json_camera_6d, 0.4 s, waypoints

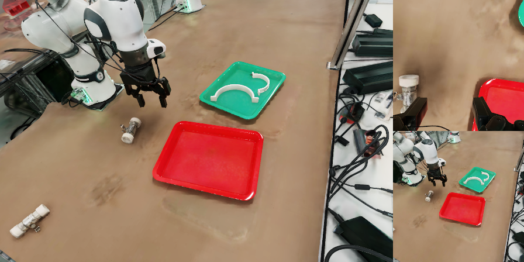R -157 -93 798, 11 65 75, 98 4 -18, 63. Camera 642, -12 -65 -75
{"arm": {"position": [-0.157, -0.093, 0.798], "rotation": [0.141, -0.758, 0.637, 0.984, 0.036, -0.176], "gripper": 0.063}}

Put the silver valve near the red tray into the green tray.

{"arm": {"position": [-0.269, -0.037, 0.784], "rotation": [0.178, -0.753, 0.633, 0.977, 0.057, -0.207], "gripper": 0.063}}
